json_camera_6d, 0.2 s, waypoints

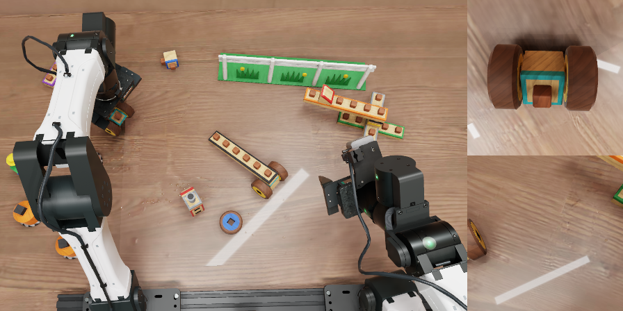R 216 33 769, -23 -38 90, 93 -34 9, 93. L -266 -109 885, -12 26 96, 48 -83 29, 93. Camera 903, 0 -33 -94
{"right": {"position": [0.216, 0.033, 0.769], "rotation": [-0.274, -0.859, -0.433, 0.935, -0.344, 0.090], "gripper": 0.093}, "left": {"position": [-0.266, -0.109, 0.885], "rotation": [-0.867, -0.498, 0.024, 0.483, -0.827, 0.288], "gripper": 0.093}}

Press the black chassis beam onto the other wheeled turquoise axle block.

{"right": {"position": [0.216, 0.033, 0.769], "rotation": [-0.274, -0.858, -0.434, 0.935, -0.344, 0.091], "gripper": 0.093}, "left": {"position": [-0.269, -0.112, 0.885], "rotation": [-0.869, -0.494, 0.008, 0.474, -0.829, 0.296], "gripper": 0.093}}
